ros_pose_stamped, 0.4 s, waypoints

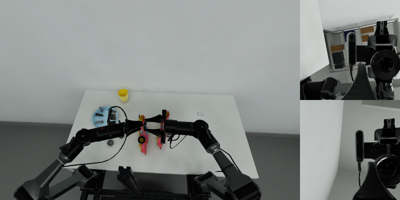R 170 -9 394, 5 100 -7, -99 3 -15, 37. L 164 28 397, 33 -93 -14, -16 -20 97, 56. Camera -134 -39 1023, 57 3 -82, 5 -100 -1
right_pose: {position: {x: 0.1698, y: -0.0094, z: 0.3938}, orientation: {x: -0.545, y: 0.488, z: 0.432, w: 0.528}}
right_gripper: {position: 0.0370}
left_pose: {position: {x: 0.1637, y: 0.0284, z: 0.3972}, orientation: {x: 0.754, y: 0.043, z: 0.180, w: 0.630}}
left_gripper: {position: 0.0557}

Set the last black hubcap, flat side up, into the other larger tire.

right_pose: {position: {x: 0.1696, y: -0.0094, z: 0.3939}, orientation: {x: -0.545, y: 0.488, z: 0.433, w: 0.528}}
right_gripper: {position: 0.0251}
left_pose: {position: {x: 0.1708, y: 0.0108, z: 0.3959}, orientation: {x: 0.756, y: 0.039, z: 0.184, w: 0.627}}
left_gripper: {position: 0.0563}
